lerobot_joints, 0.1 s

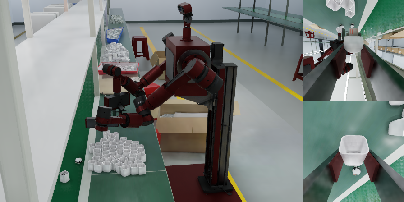R joints 145 -105 -118 -79 19 131 -84, 425 -66 76, 2 0 -100, 82 57 1, 34. L joints -129 -120 50 -98 -40 134 -102, 504 170 174, 0 -97 -26, 100 0 1, 26. Torso joints 516. Base. Camera 455 1819 868, -12 -93 -34, -99 12 0
{"right_j1.pos": 144.9, "right_j2.pos": -104.6, "right_j3.pos": -117.8, "right_j4.pos": -78.8, "right_j5.pos": 18.7, "right_j6.pos": 131.3, "right_j7.pos": -84.5, "right_grip.pos": 37, "left_j1.pos": -128.6, "left_j2.pos": -119.6, "left_j3.pos": 49.6, "left_j4.pos": -98.4, "left_j5.pos": -39.7, "left_j6.pos": 133.8, "left_j7.pos": -101.5, "left_grip.pos": 29, "t1.pos": 515.8, "forward.pos": 0.0, "left.pos": 0.0, "turn_left.pos": 0.0}

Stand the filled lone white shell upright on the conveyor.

{"right_j1.pos": 142.6, "right_j2.pos": -103.5, "right_j3.pos": -108.3, "right_j4.pos": -77.7, "right_j5.pos": 22.6, "right_j6.pos": 129.6, "right_j7.pos": -82.3, "right_grip.pos": 0, "left_j1.pos": -128.6, "left_j2.pos": -119.6, "left_j3.pos": 49.6, "left_j4.pos": -98.4, "left_j5.pos": -39.7, "left_j6.pos": 133.8, "left_j7.pos": -101.5, "left_grip.pos": 0, "t1.pos": 515.8, "forward.pos": 0.0, "left.pos": 0.0, "turn_left.pos": 0.0}
